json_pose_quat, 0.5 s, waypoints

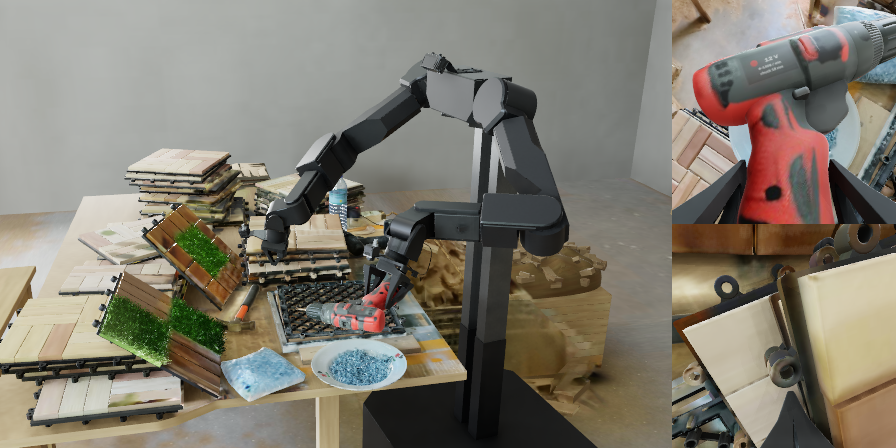R 519 -117 86, 1 -30 -95, -46 -85 26, 0. L 417 396 187, 50 23 -83, 42 -91 1, 57. Camera 984 1687 878, -32 -88 -34, -94 34 0
{"right": {"position": [0.519, -0.117, 0.086], "rotation": [0.148, 0.960, -0.232, 0.043], "gripper": 0.000}, "left": {"position": [0.417, 0.396, 0.187], "rotation": [0.060, -0.935, -0.207, -0.283], "gripper": 0.057}}

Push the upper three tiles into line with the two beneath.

{"right": {"position": [0.529, -0.085, 0.092], "rotation": [0.132, 0.963, -0.227, 0.065]}, "left": {"position": [0.417, 0.396, 0.186], "rotation": [0.060, -0.934, -0.208, -0.283], "gripper": 0.016}}
